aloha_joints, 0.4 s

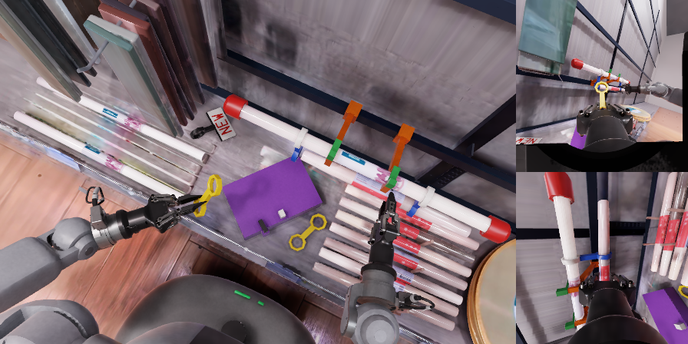R joints -74 65 21 123 113 9 24, 524 -178 330, 95 19 -24, -24 0 -97, 30. L joints 111 -35 -34 -109 -58 -28 36, 332 205 303, 71 -71 0, -68 -68 26, 16. Camera 181 -19 1291, 26 13 -96, 45 -89 0
[1.935, -0.613, -0.601, -1.897, -1.017, -0.495, 0.629, 0.16, -1.287, 1.128, 0.364, 2.139, 1.973, 0.165, 0.416, 0.31]

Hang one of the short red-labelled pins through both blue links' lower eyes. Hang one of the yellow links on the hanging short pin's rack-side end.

[1.935, -0.613, -0.601, -1.897, -1.017, -0.495, 0.629, 0.00, -1.271, 1.148, 0.327, 2.139, 1.942, 0.186, 0.428, 0.18]
